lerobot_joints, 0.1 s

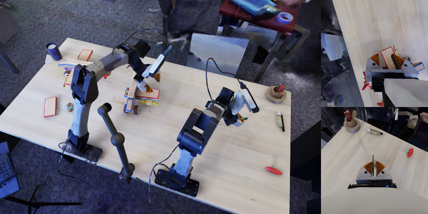R joints -15 98 59 -14 33 32, 378 -458 91, 33 -67 -66, -87 -49 7, 15. L joints -20 118 110 -65 25 85, 408 11 147, 10 -48 -87, -93 26 -25, 58. Camera -246 -248 1037, 51 17 -85, 32 -95 0
{"right_j1.pos": -15.5, "right_j2.pos": 98.3, "right_j3.pos": 58.8, "right_j4.pos": -13.7, "right_j5.pos": 33.4, "right_j6.pos": 32.1, "right_grip.pos": 15, "left_j1.pos": -20.3, "left_j2.pos": 118.5, "left_j3.pos": 109.8, "left_j4.pos": -64.5, "left_j5.pos": 24.7, "left_j6.pos": 84.6, "left_grip.pos": 60}

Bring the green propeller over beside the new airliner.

{"right_j1.pos": -12.3, "right_j2.pos": 91.3, "right_j3.pos": 57.2, "right_j4.pos": -23.4, "right_j5.pos": 28.2, "right_j6.pos": 34.8, "right_grip.pos": 0, "left_j1.pos": -21.7, "left_j2.pos": 116.1, "left_j3.pos": 103.8, "left_j4.pos": -57.0, "left_j5.pos": 34.4, "left_j6.pos": 93.6, "left_grip.pos": 60}
